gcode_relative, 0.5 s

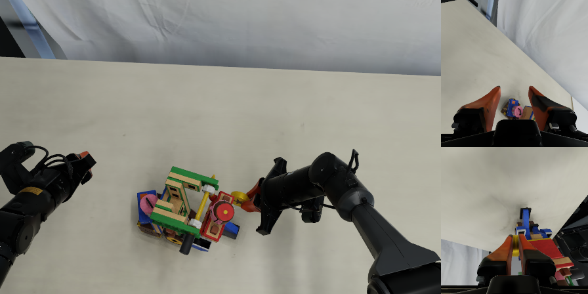R 298 -90 132, 5 58 -81, -97 24 11, 13. L 310 246 249, 75 -9 -65, 34 -79 51, 56. Camera -17 -42 989, 46 2 -89, 4 -100 0

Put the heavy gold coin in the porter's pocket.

T1 G91 G1 X-5.6 Y5.4 Z-1.2 A0.3 B0.0 C0.0 S0.0
T2 G91 G1 X-0.3 Y-0.2 Z-0.1 A0.0 B0.0 C0.0 S56.8
